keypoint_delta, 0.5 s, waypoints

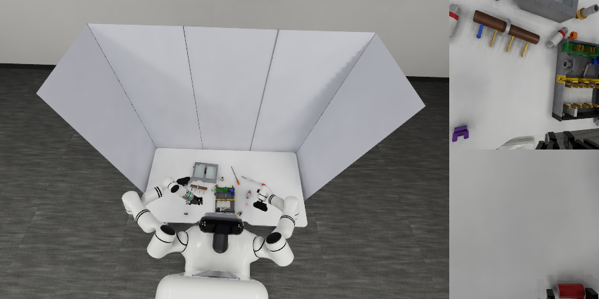R 306 1473 476, 19 92 34, -92 4 40, 43. L -146 1344 360, 38 92 -5, 92 -37 10, 15. Camera 1504, 1 87 50, 100 -1 0

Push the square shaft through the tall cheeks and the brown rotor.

R499512504477501511522498491 L502499500494504501502500502
